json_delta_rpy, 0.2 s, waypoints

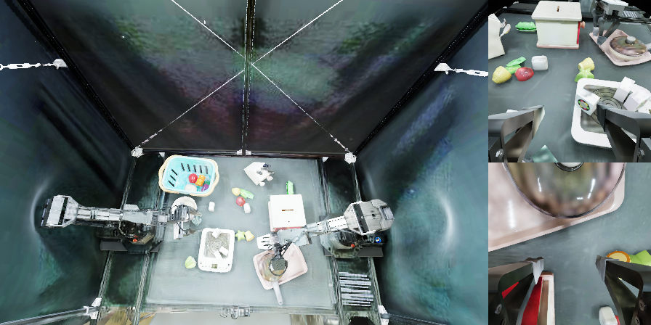R -44 -124 63, 4 12 -99, -10 99 11, 59. L 22 190 133, 6 -87 -50, -100 -9 4, 59. Camera -208 12 1220, 44 -1 -90, 2 -100 2

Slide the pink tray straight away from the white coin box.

{"right": {"position": {"x": -4.2, "y": -13.4, "z": -23.1}, "rotation": {"roll": -6.3, "pitch": 1.8, "yaw": 17.1}}}
